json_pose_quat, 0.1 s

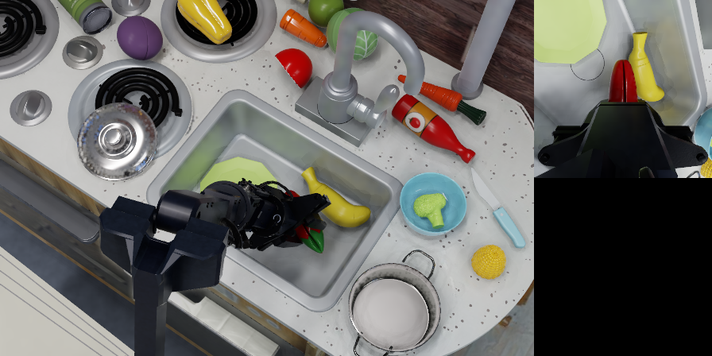R 308 35 59, 45 -23 -86, 75 -42 51, 30. Camera -22 -142 953, 36 25 -90, 57 -82 0
{"arm": {"position": [0.308, 0.035, 0.059], "rotation": [0.222, 0.831, 0.490, 0.141], "gripper": 0.030}}

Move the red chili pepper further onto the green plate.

{"arm": {"position": [0.305, 0.035, 0.059], "rotation": [0.230, 0.828, 0.495, 0.132], "gripper": 0.000}}
